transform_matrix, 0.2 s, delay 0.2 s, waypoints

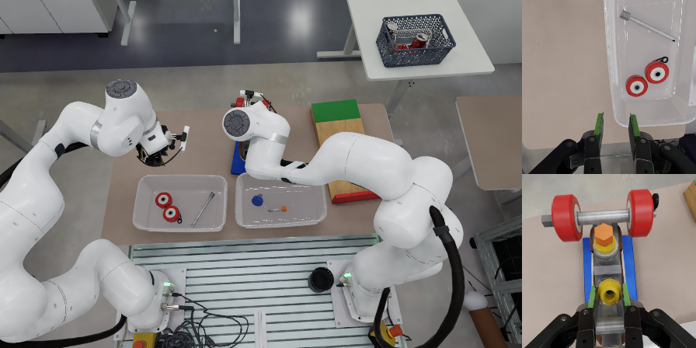R 493 9 221, 52 -9 -85, -17 -99 0, 29. L 367 302 253, 0 0 -100, -99 15 0, 32. Camera -146 5 1179, 43 -3 -90, -5 -100 1
right matrix: 0.838 -0.171 0.519 0.493 -0.144 -0.985 -0.094 0.009 0.527 0.004 -0.850 0.221; gripper: 0.029
left matrix: -0.154 -0.988 -0.001 0.367 -0.988 0.154 -0.001 0.302 0.001 0.001 -1.000 0.253; gripper: 0.032

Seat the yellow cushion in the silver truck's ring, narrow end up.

right matrix: 0.863 -0.164 0.478 0.488 -0.150 -0.986 -0.068 0.011 0.483 -0.013 -0.876 0.211; gripper: 0.000
left gripper: 0.033
